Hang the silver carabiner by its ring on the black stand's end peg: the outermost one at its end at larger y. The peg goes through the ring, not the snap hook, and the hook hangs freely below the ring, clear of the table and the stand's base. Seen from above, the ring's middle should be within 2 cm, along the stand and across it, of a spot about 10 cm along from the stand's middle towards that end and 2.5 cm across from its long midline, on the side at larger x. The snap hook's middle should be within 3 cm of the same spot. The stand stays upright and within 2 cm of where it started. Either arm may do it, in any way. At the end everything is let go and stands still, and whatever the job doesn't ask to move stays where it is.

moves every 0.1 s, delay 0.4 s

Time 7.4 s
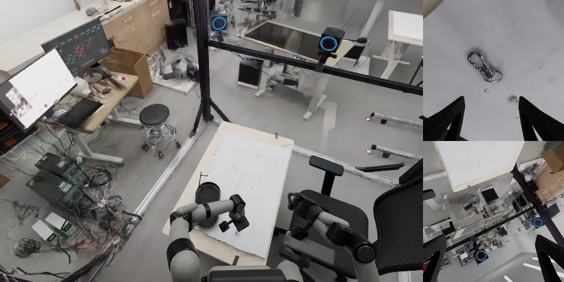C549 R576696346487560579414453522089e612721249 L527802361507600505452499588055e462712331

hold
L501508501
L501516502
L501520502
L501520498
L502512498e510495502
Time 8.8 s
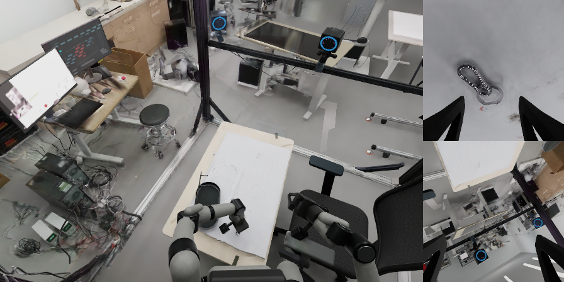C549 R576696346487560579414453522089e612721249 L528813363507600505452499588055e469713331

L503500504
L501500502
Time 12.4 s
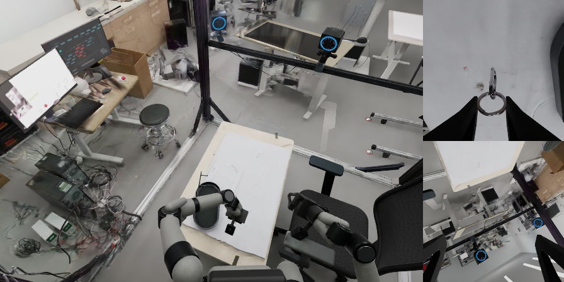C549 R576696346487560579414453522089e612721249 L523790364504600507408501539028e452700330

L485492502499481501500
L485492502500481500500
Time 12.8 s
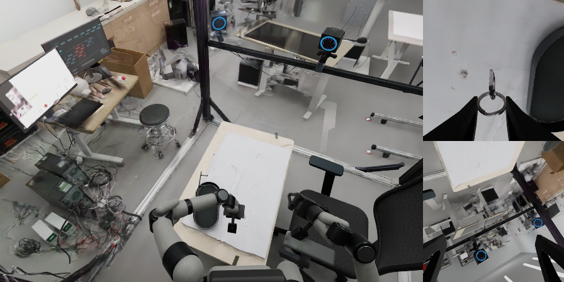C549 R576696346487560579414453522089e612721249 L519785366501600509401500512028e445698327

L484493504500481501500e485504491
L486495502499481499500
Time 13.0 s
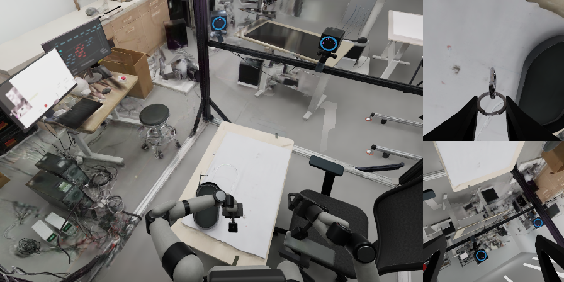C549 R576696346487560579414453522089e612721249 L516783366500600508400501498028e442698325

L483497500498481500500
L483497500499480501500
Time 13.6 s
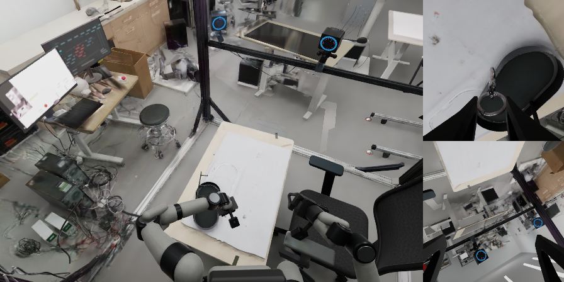C549 R576696346487560579414453522089e612721249 L508779369497600508409500458028e435697321

L485497501499481500500
L486498501499481500500e494506495
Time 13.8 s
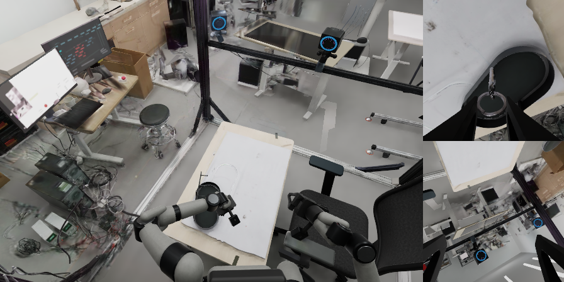C549 R576696346487560579414453522089e612721249 L505778369496600508416501446028e434697320

L486499500499481500500e495507496
L486501500499481500500
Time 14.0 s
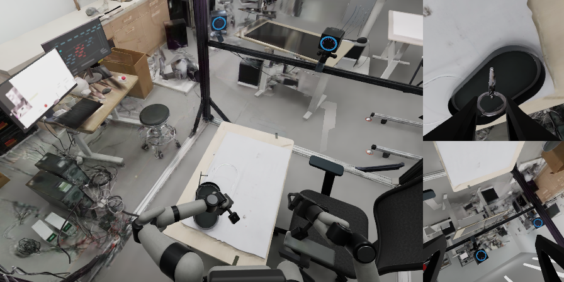C549 R576696346487560579414453522089e612721249 L502777370495600507424501435028e433697319

L486501500499481500500
L487499500499482500500
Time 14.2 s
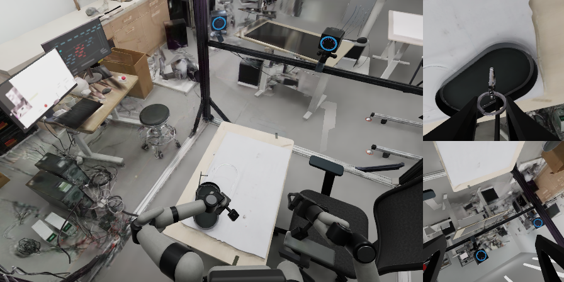C549 R576696346487560579414453522089e612721249 L499776371494600507434501425028e432697318

L492500498499489500500
L494500498499490500500
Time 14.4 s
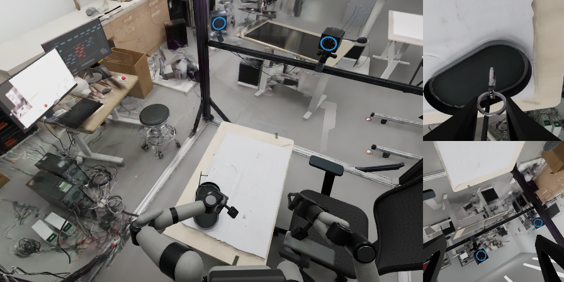C549 R576696346487560579414453522089e612721249 L496776371493600506445501416028e431698317

L493500498499488499500
L493500499499489499500
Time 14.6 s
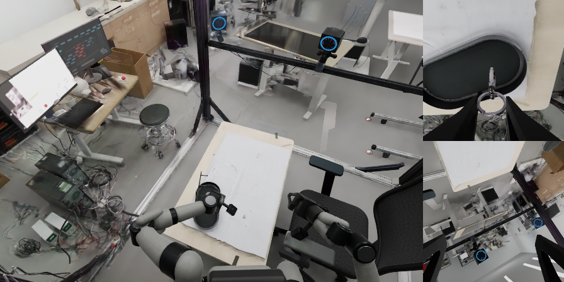C549 R576696346487560579414453522089e612721249 L494776372492600505457501410028e431699317

L497500499500494500500
L496501499500493500500
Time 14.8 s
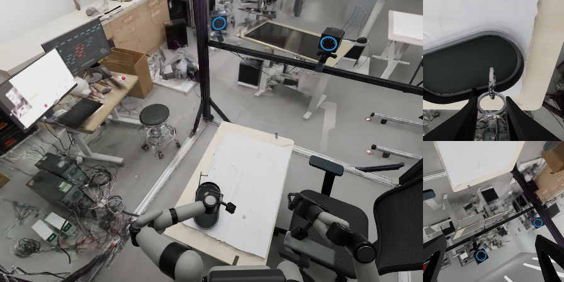C549 R576696346487560579414453522089e612721249 L492776372491600504464501407028e431699317

L495501498499491500500
L495501498499490499500e502498502
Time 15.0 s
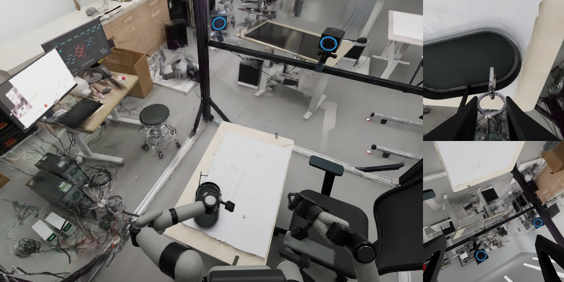C549 R576696346487560579414453522089e612721249 L490776372492600503472501404028e430700317

L496500499499491499500e502498502
L498499503501495500500
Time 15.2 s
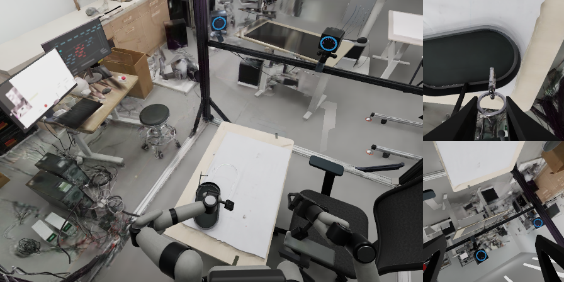C549 R576696346487560579414453522089e612721249 L489776372491600503477501403028e430700317

hold
hold
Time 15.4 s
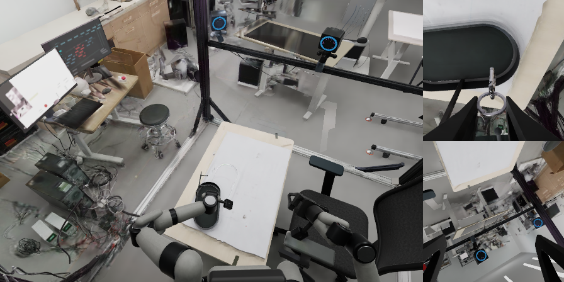C549 R576696346487560579414453522089e612721249 L488776371491600501484500401028e430700317

hold
hold
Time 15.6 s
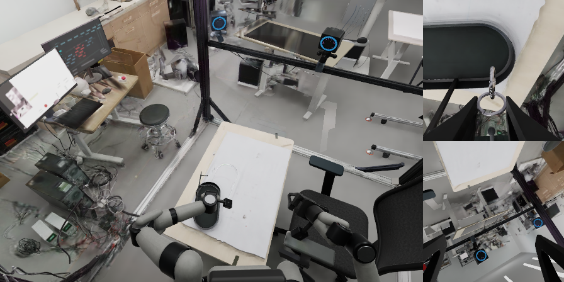C549 R576696346487560579414453522089e612721249 L487776371492600500489499401028e431700317

hold
L493497501
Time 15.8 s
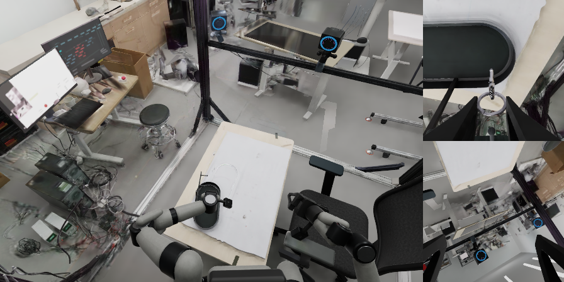C549 R576696346487560579414453522089e612721249 L487776371492600500490499401028e431700317

L486493501
L480493502
L480496502
L484498501
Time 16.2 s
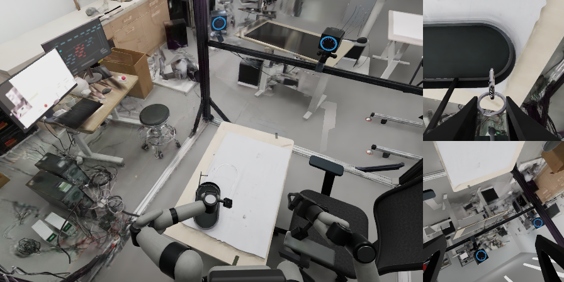C549 R576696346487560579414453522089e612721249 L487776371492600500490499400028e430700317

L492499499
L494500499
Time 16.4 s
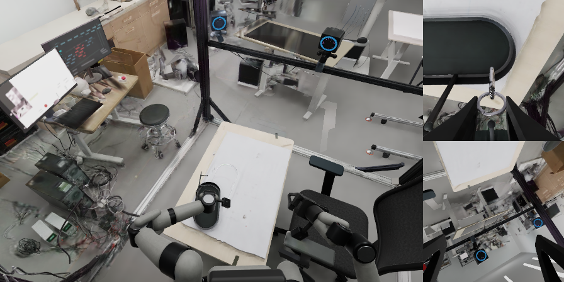C549 R576696346487560579414453522089e612721249 L484775371492600500490499400028e429699316

L494500499
L492500500
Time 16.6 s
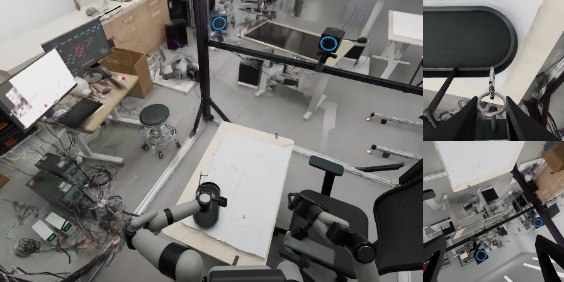C549 R576696346487560579414453522089e612721249 L480774372491600501491500400028e427697314

L493500500
L495500499
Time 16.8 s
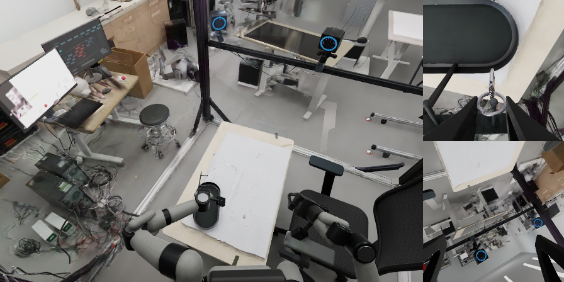C549 R576696346487560579414453522089e612721249 L479774372491600501491500400028e426697313

L496502499
L497504499
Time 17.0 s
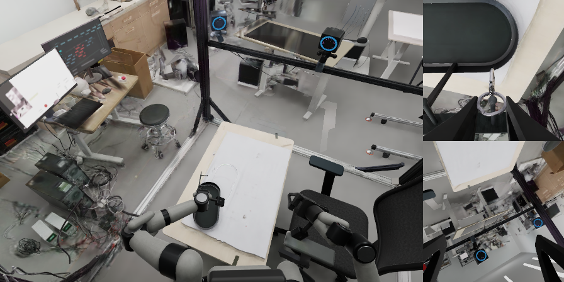C549 R576696346487560579414453522089e612721249 L477774372491600501491500400028e425697313

L498504499
L498502499
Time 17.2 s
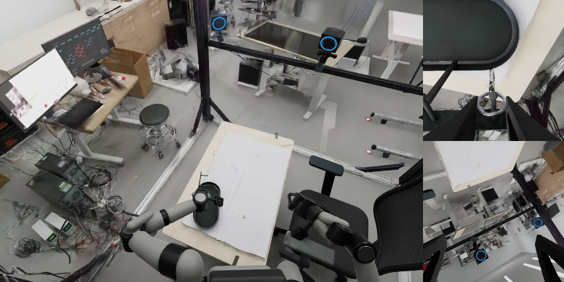C549 R576696346487560579414453522089e612721249 L476774373491600501491500400028e425696312

L497500500
L497500500
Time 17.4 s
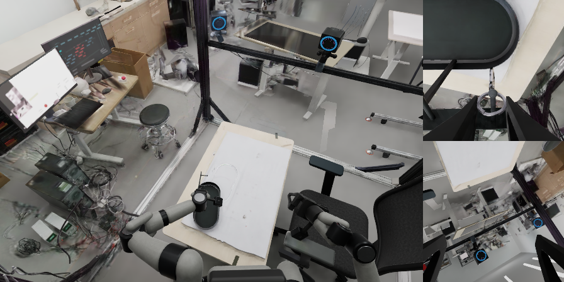C549 R576696346487560579414453522089e612721249 L475775373491600501490500400028e425696312

L498500500
hold
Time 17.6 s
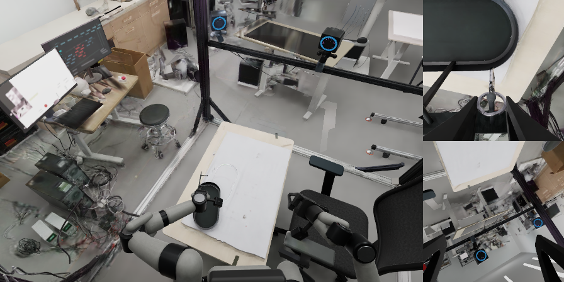C549 R576696346487560579414453522089e612721249 L475776372492600501490500400028e424697311

hold
hold
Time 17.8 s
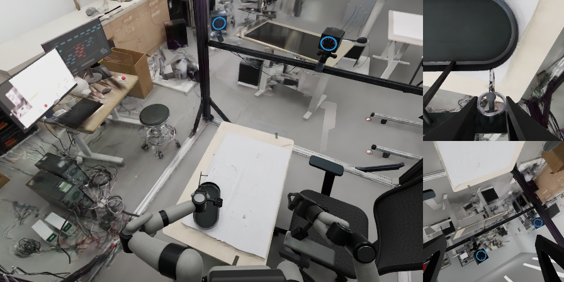C549 R576696346487560579414453522089e612721249 L475776372491600501490500400028e424697311

hold
L500499500500500500520
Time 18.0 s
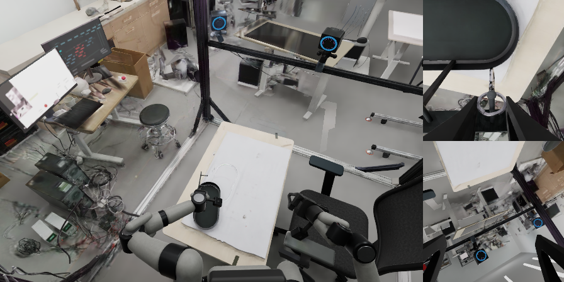C549 R576696346487560579414453522089e612721249 L475776372491600501490500400028e424697311

L500500500500500500520
L500500500500500500512
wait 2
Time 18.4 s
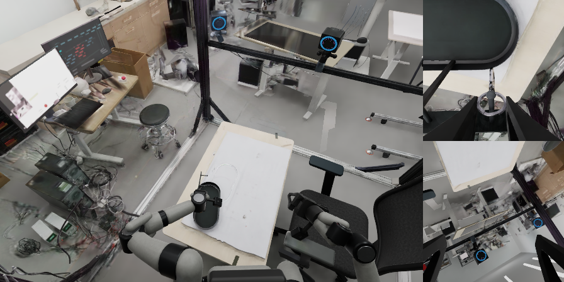C549 R576696346487560579414453522089e612721249 L475776372492600501490500400031e424697311

hold
hold
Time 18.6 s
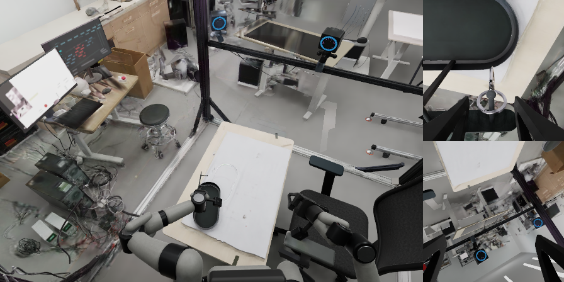C549 R576696346487560579414453522089e612721249 L475776372492600501490500400046e424697311

L501489500
L502478500
L509462500
L516453500
L512469500
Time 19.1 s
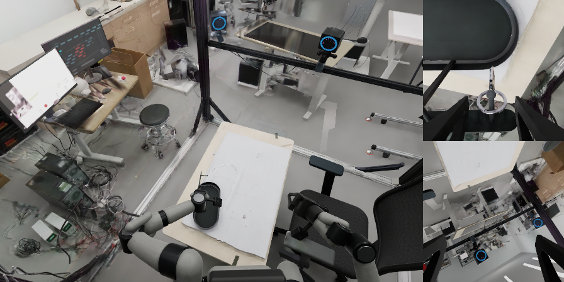C549 R576696346487560579414453522089e612721249 L475775372492600501490500400046e424696311

L506489500
L502501496
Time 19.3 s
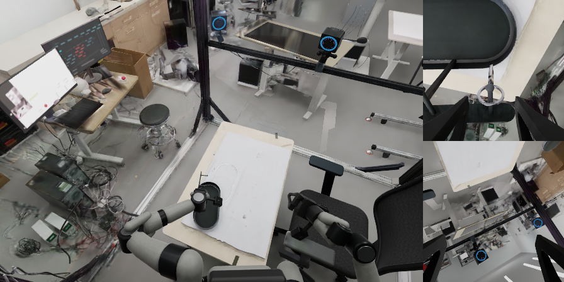C549 R576696346487560579414453522089e612721249 L476771372492600500490500401046e424694311

L502503496
L502503496
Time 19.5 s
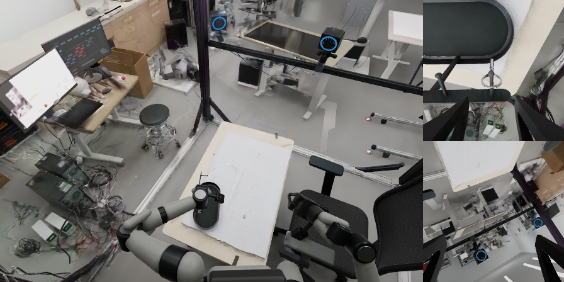C549 R576696346487560579414453522089e612721249 L478762373492600502490501400046e424690311

L502502496
L501501497
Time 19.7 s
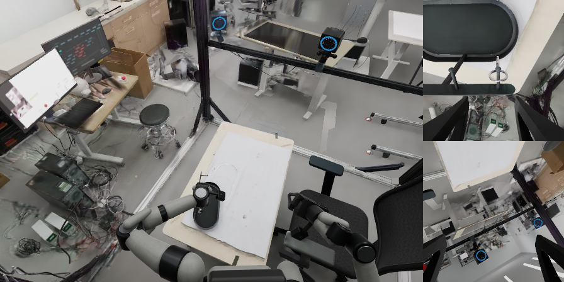C549 R576696346487560579414453522089e612721249 L478760374492600503490502401046e425689312

hold
hold
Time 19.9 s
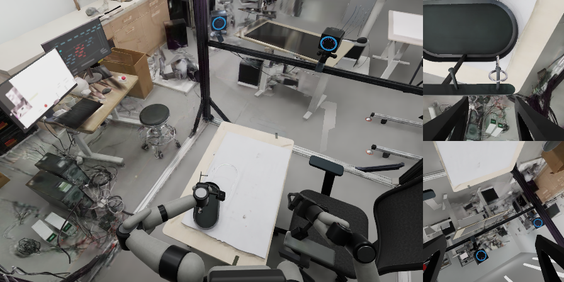C549 R576696346487560579414453522089e612721249 L478760374492600503490502401046e425689312

hold
hold
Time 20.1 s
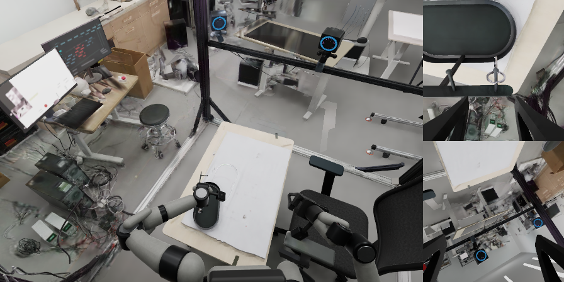C549 R576696346487560579414453522089e612721249 L479760373492600502490501400046e425689312

hold
hold
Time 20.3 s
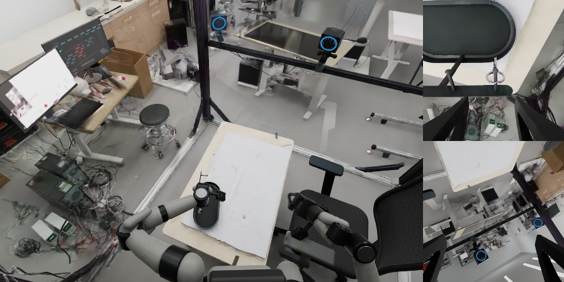C549 R576696346487560579414453522089e612721249 L479760373492600502490501400046e425689312

hold
hold
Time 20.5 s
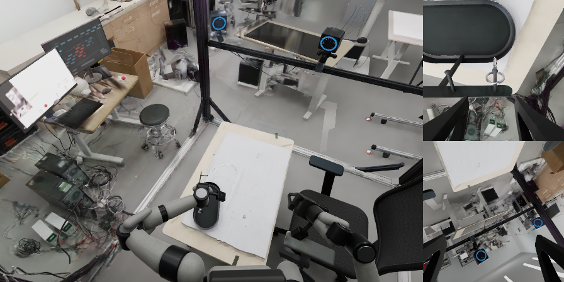C549 R576696346487560579414453522089e612721249 L479760373492600502490501400046e425689312

hold
hold
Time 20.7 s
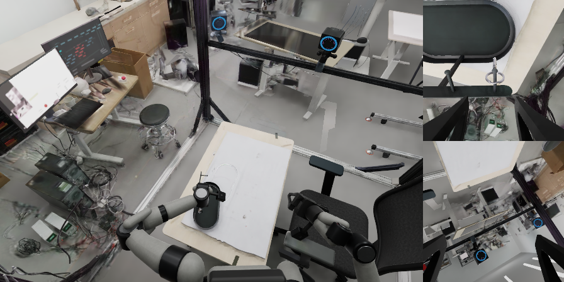C549 R576696346487560579414453522089e612721249 L479760373492600502490501400046e425689312

hold
hold
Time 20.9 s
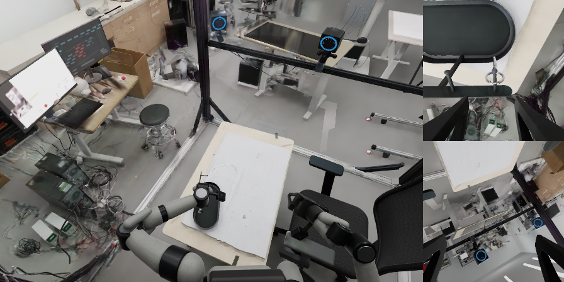C549 R576696346487560579414453522089e612721249 L479760373492600502490501400046e425689312

done
